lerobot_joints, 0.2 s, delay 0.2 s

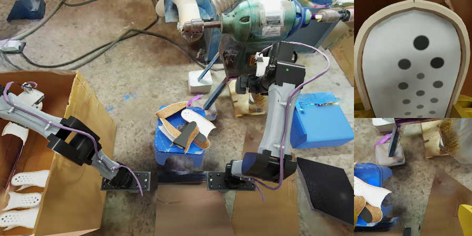R joints -14 77 97 -82 -7 -11, 278 -280 520, 48 0 -88, -2 -100 -2, 93. L joints 66 96 105 -74 11 88, 184 563 473, 34 28 -90, -34 -85 -40, 48. Camera -182 5 1137, 47 0 -88, 0 -100 0
{"right_j1.pos": -13.6, "right_j2.pos": 77.1, "right_j3.pos": 97.1, "right_j4.pos": -82.1, "right_j5.pos": -6.7, "right_j6.pos": -10.7, "right_grip.pos": 100, "left_j1.pos": 66.0, "left_j2.pos": 96.3, "left_j3.pos": 104.5, "left_j4.pos": -74.3, "left_j5.pos": 11.3, "left_j6.pos": 87.9, "left_grip.pos": 52}

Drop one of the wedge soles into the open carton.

{"right_j1.pos": -13.6, "right_j2.pos": 77.1, "right_j3.pos": 97.1, "right_j4.pos": -82.1, "right_j5.pos": -6.7, "right_j6.pos": -10.7, "right_grip.pos": 100, "left_j1.pos": 67.0, "left_j2.pos": 97.9, "left_j3.pos": 102.5, "left_j4.pos": -66.4, "left_j5.pos": 13.9, "left_j6.pos": 89.6, "left_grip.pos": 6}
